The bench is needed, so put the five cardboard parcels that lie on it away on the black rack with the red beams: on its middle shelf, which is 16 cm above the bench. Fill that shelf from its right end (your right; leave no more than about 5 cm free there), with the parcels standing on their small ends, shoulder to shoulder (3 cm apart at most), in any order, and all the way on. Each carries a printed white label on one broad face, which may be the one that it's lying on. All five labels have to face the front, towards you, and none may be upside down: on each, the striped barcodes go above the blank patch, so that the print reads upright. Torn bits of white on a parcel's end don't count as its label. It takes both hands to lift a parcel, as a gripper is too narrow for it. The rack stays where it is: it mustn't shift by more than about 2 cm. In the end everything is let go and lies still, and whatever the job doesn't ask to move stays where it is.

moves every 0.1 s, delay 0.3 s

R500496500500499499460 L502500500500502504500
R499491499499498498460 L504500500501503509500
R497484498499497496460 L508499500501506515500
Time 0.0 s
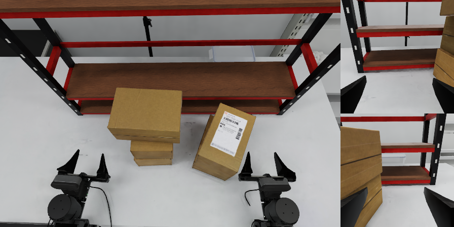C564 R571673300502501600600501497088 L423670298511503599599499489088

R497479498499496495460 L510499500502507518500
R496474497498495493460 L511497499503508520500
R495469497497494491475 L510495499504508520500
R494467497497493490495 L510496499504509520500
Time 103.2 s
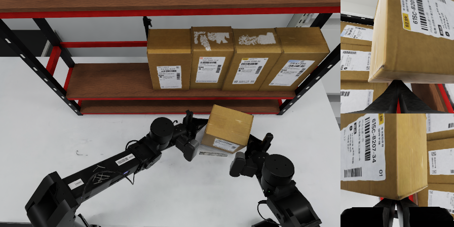C564 R558658311492539592514409540000 L524655321588522543488596474000

R464479500506481509500 L523476466504519493500
R464479499506481509500 L523477466504519493500
R464479499507481510500 L523477466504519493500
R464479499507481510500 L523477466504519493500
R464479499506481510500 L523477466504519493500
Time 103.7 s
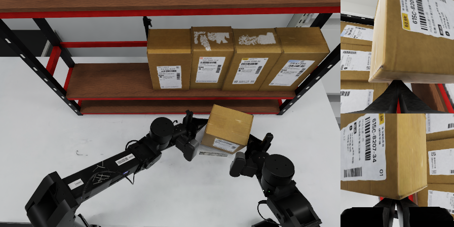C564 R558658311492539592514409540000 L524655321588522543488596474000

R464479500506482509500 L523477466504519493500
R464479500506482509500 L523477466504519493500
R465479499506482510500 L523477466503519493500
R465479499507482510500 L523477466504519493500
R465479499507482510500 L523477465504519493500
R465479500506482510500 L523477466503519493500
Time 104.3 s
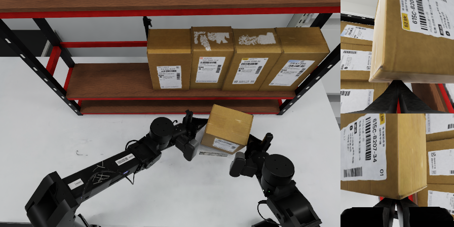C564 R558658311492539592514409540000 L524655321588522543488596474000

R465479500506482509500 L523477466503519493500
R465480500506482509500 L523477466503519493500
R465479499507482510500 L524477465504519493500
R465479499507482510500 L523477465504519493500
R454473500507481509500 L512471466504518493500
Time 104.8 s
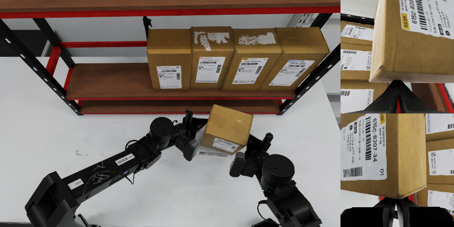C564 R558658311492539592514409540000 L524655321588522543488596474000

R444468500508481509500 L501465466504517493500
R436463499509481509500 L493460466504516493500
R436461499509483509500 L492460465504516494500
R441462500509484510500 L496465464504517494500
R442461500509485511500 L496469463503518495500
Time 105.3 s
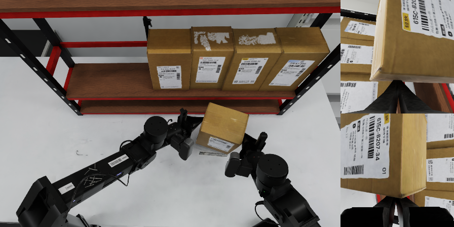C564 R552655312489538592511409539000 L519651321586522546490596474000

R441459500509485511500 L494471463502518496500
R441458500509486511500 L493472464501519497500
R441458499509486511500 L493472465502519497500
R441459499509486511500 L493474465501518497500
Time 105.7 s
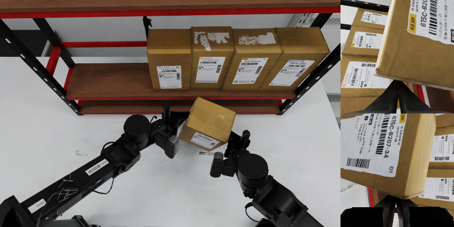C564 R540650312487536592506407537000 L507642321583519552493597477000

R442459498509486511500 L494475465501518497500
R442459498509486511500 L494476466501518497500
R441459499509486511500 L493476467501519498500
R442460498508486511500 L494477468501518498500
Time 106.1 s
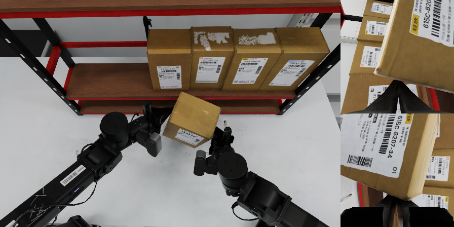C564 R527643313484531594502405532000 L494634321581518556494597478000

R442459498508486510500 L495477468501518498500
R440459498509485510500 L494475470501519497500
R440461498509485511500 L496475470501519497500
R440462498508484510500 L496474471501519498500
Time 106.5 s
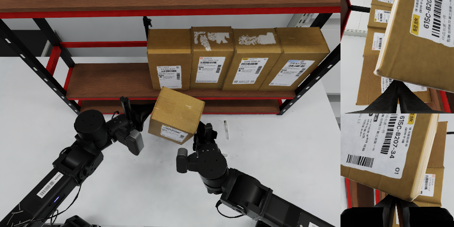C564 R516637314483527595500404527000 L483628321578518560495597478000

R439462498508484509500 L496473472502519498500
R439464497508483509500 L497474473502519497500
R438467498508483509500 L498475475502519497500
R437468500509482508500 L498475478502519497500
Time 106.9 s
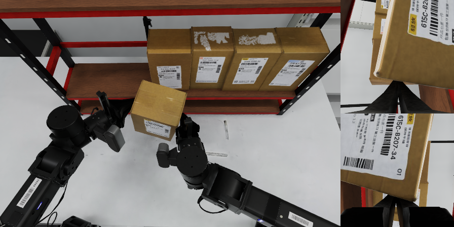C564 R503628317481519596498402519000 L468621323574519564495597477000

R438469499509482507500 L500475479503519497500
R438471502509481507500 L501477482503519497500
R437473504509480506500 L502477486503519498500
R437475505509480506500 L504478488503519498500
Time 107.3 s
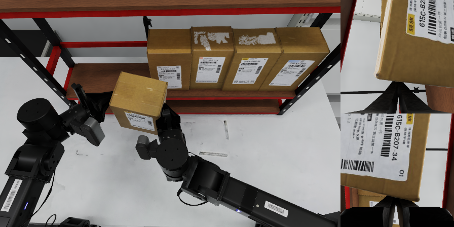C564 R490621322480512597497401512000 L456615325571519568496597477000

R438478508509478505500 L507480493503519497500
R438480511509477504500 L509481497504519497500
R438482511509477504500 L511482498504519497500
R440485513509477504500 L515482502504518497500
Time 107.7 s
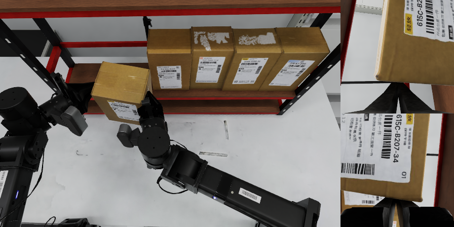C564 R480615329480505598497400505000 L445611331568519571496597477000

R441487515510476503500 L518483505505518497500
R442489514510475502500 L521484506505519497500
R442491512510475502500 L523484508505519497500
R443493510509475501500 L526483507506519497500
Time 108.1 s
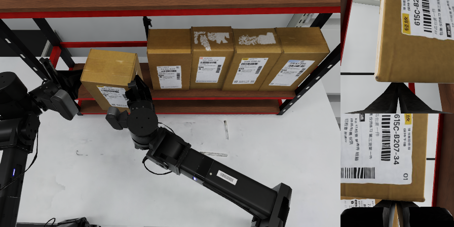C564 R472612341479499598498400498000 L437610341565520574497597477000

R444494506508475501500 L529484504506518497500
R445495498508475500500 L531484498505518497500
R445496493507474500500 L532484495505518497500
R446497490507474499500 L534485493505519497500
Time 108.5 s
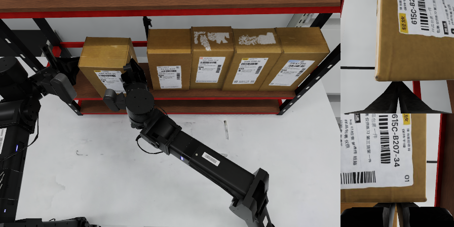C564 R468611354478492597498400492000 L432611353563519575498597477000

R446498488506474499500 L535485491505519497500
R446498485506475499500 L535485489504519498500
R446497483506475499500 L535484488504519498500
R446498482505474499500 L536485487504519498500
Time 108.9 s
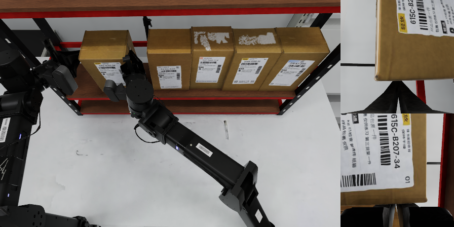C564 R467611362477489597499401488000 L431612359562519576498597478000

R446499482505474499500 L536486487504519497500
R446499482505474498500 L537486487504519497500
R446499480505475499500 L537486486504519497500
R447498477505475499500 L538485482504519498500
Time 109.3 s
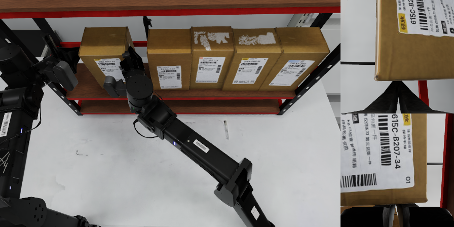C564 R466612365477487596499401487000 L430612363561519577498597478000

R448497474505475499500 L539484480504520498500
R448497474505475499500 L539484480505520497500
R448497474505475499500 L540484480505520497500
R449497474505475499500 L540484480505520497500
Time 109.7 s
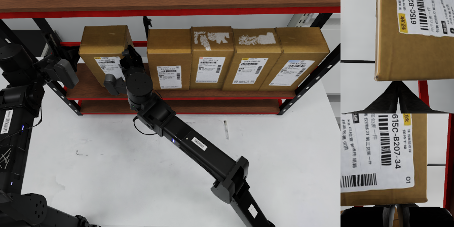C564 R465612367476487596499401486000 L429612364560519578498597477000

R449497474504475499500 L540485479504520498500
R449498474504476499500 L539485479504520498500
R449498474504476498500 L540486479504520498500
R449497474504476499500 L540485479504520498500
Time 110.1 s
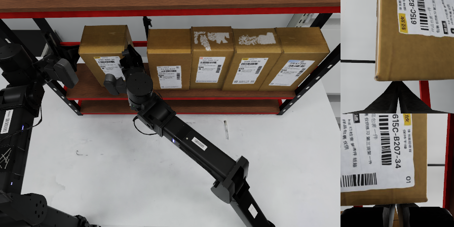C564 R465612367476487596499401486000 L429612365560518578499598478000

R449498474505476499500 L539485479504520498500
R449498473505476499500 L540485479504520498500
R449498473505476499500 L540485479504520498500
R449498473504476499500 L540485479504521498500
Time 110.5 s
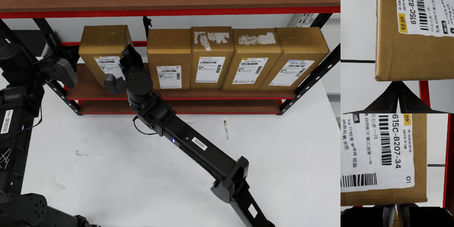C564 R465612367476487596499401486000 L429612364560519578499597478000

R449497473504476499500 L540485479504521498500
R449498474504476499500 L540484479505521498500
R449501470504476498500 L539487474504521497500
R449505466504476498500 L539490470504520497500
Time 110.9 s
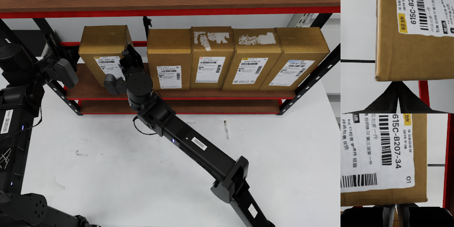C564 R465612367476487596499401486000 L429612365560519578499597477000

R456513475502479498500 L532499477502517498500
R462517485501483498500 L526504488501514498500
R475510494501488499500 L517501496502510499540
R488502501501493501500 L507497502503506499540
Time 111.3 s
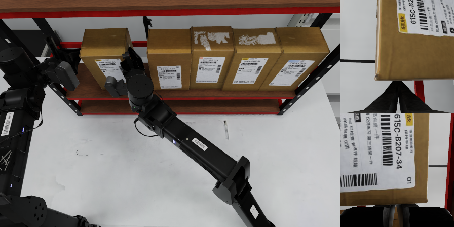C564 R465614366475488596498401487000 L429614363560520578499597476000

R489501501501494501500 L506498501502505499540
R500500497501496501500 L498504500500503500540
R512498496501498502500 L489510500499501500540
R512495483 L491520501498500500527
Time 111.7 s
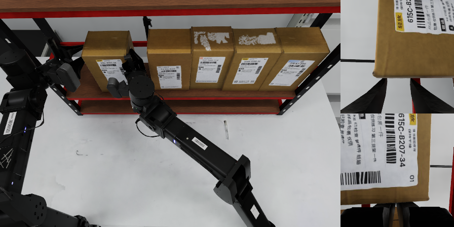C564 R465617368475488596497401487000 L429616364560519578499597477031

R509493473 L495527502498499501511
R504493466 L501527502499500501500
R502494465 L502525502499500501500
R507496478500501500540 L515519500500502500500
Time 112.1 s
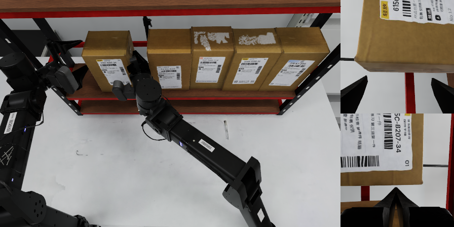C564 R469616363473487595498401486000 L426621365561520577499597475086

R510497488500501500540 L528514498500504500500
R508500496499501500540 L523506498500503500500
R507501497499501500540 L528501497500504499500
R509502495499501500540 L532500497500503499500
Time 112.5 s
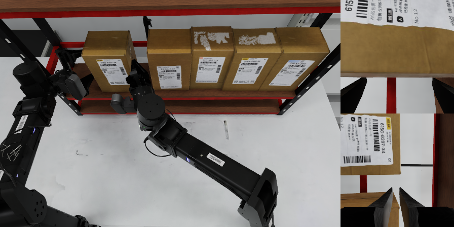C564 R471612352472486595499401485021 L429630365561521576498597474087

R510501495499501500527 L540499494500506498500
R509499495500501501511 L544498491499509498500
R508500496 L543498490499510498500
R510500494 L542497485499514497500
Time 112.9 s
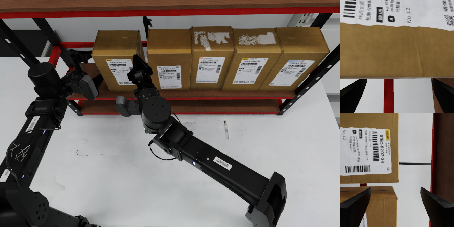C564 R474612349472487595498401486081 L438632365562521576498597475087

R514498491 L552495476500522496500
R513497492 L535496482500516497500
R510498494 L518497488500510498500
R505501497 L516498489500509498500
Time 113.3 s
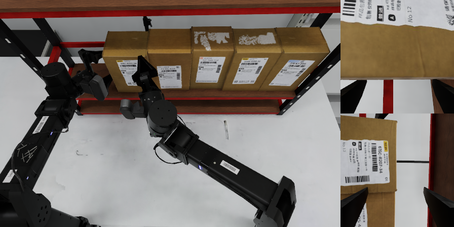C564 R477611347472487595499401486087 L445632365562521575498597474087

R504501498 L503498495500504499500
R506500496 L490499501500498500500
R505501497 L490500501
R508500495 L489492491
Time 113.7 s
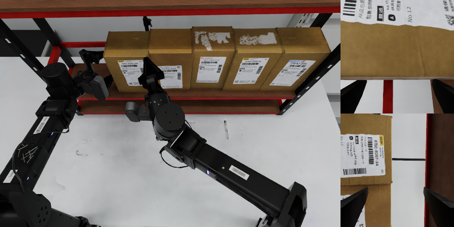C564 R481609344472486595499401485087 L445632365562521575498597474087

R512499491 L489484479
R514497490 L490478470
R512497491 L491480468
R509501493 L492485473
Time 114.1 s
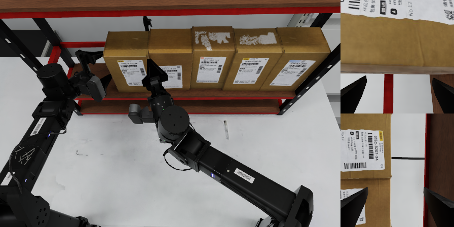C564 R483609343472486595499401485087 L443631364561521576499597474087

R509501493 L493485473
R509500492 L495485471
R509500493 L496484472
R505501496 L498491482
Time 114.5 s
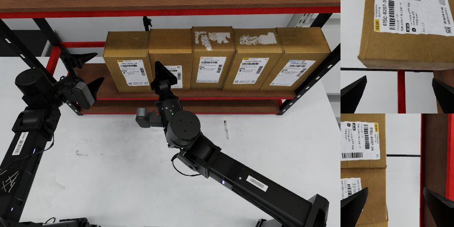C564 R488607339472485595500401485087 L439622353561520577499597476087

R504502497 L498494485498500501500
R504503497 L498493485
R504502497 L498490484
R503501497 L499490487
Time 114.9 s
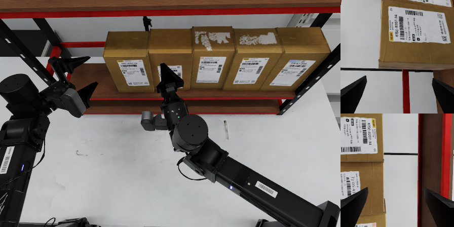C564 R492606336472485595500401485087 L438616344561520576499597475087

R502502498 L499491490
R502503498 L499492491
R502503499 L499493491
R502502499 L499493491
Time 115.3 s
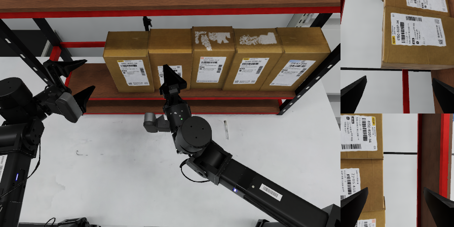C564 R494605335472485595500401485087 L437613339561521576499596474087

R502502499 L499493492
R501502499 L500494493
R501503500 L500495495
R500503500 L500496497
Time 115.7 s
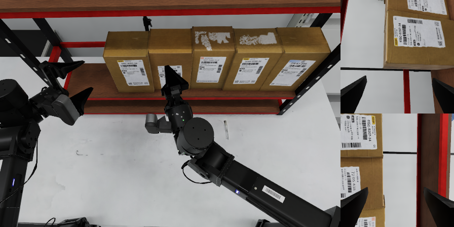C564 R494605334472485595500401485087 L437612337561522576499596474087

R500503501 L500497497
R499503501 L500497498
R499503501 L500497498
R500502500 L500498498
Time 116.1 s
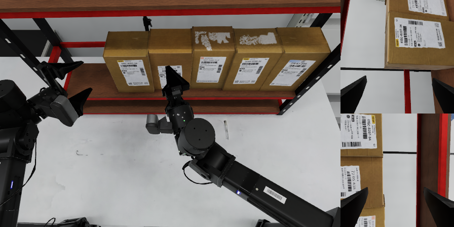C564 R495605333472485595500401485087 L437611335561522576499596474087

L500498498
L500499499
hold
hold
hold
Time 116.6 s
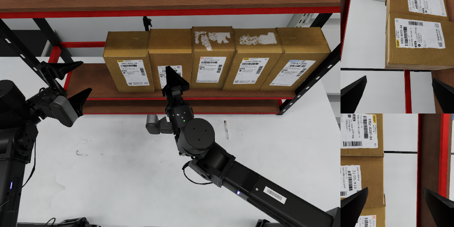C564 R495606333473486595499401485087 L437610335561522576498596474087

hold
hold
hold
hold
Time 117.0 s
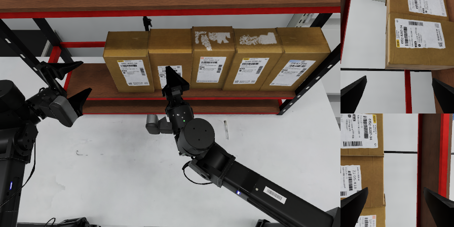C564 R495606333473486595499401485087 L437610335561522576498597474087

hold
hold
hold
hold
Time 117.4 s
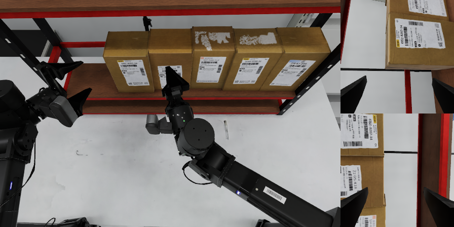C564 R495606333473486595499401485087 L437610335561522576498597474087

hold
hold
hold
hold
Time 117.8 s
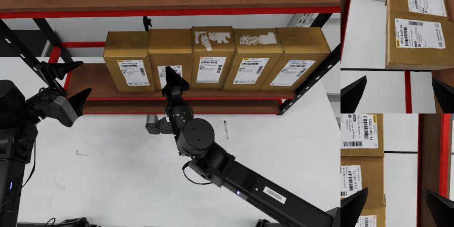C564 R495606333473486595499401485087 L437610335561522576498597474087

done
